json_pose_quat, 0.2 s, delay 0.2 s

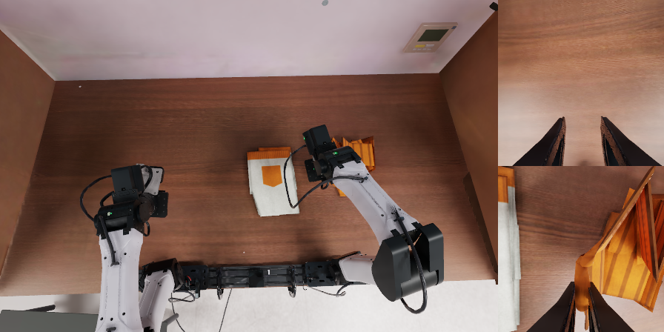R 310 -220 119, 29 -27 -92, 10 -95 31, 11. L 218 287 158, 38 8 -92, -6 -99 -11, 31. Camera 27 30 901, 36 -2 -93, -3 -100 1
{"right": {"position": [0.310, -0.220, 0.119], "rotation": [0.148, 0.977, 0.071, 0.140], "gripper": 0.011}, "left": {"position": [0.218, 0.287, 0.158], "rotation": [0.047, -0.980, 0.040, -0.191], "gripper": 0.031}}

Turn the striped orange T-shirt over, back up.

{"right": {"position": [0.305, -0.215, 0.079], "rotation": [0.205, 0.968, 0.048, 0.138], "gripper": 0.000}, "left": {"rotation": [0.048, -0.980, 0.039, -0.191], "gripper": 0.032}}
